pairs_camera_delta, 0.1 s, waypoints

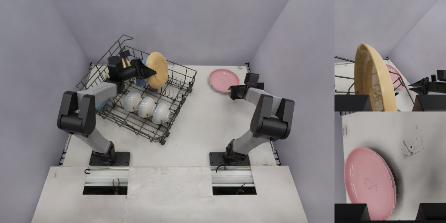R 366 -118 960, 11 -17 98, 6 98 17, 19. L -71 -199 836, 84 -43 34, 47 24 -85, 13. Camera 855, 0 -49 -87

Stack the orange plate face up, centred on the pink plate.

R: position x=-1 y=+0 z=+0 rotation rx=+0.3 ry=+0.3 rz=+0.3 grip=+1 | L: position x=-4 y=-14 z=-37 rotation rx=+3.4 ry=-0.3 rz=+1.3 grip=-13
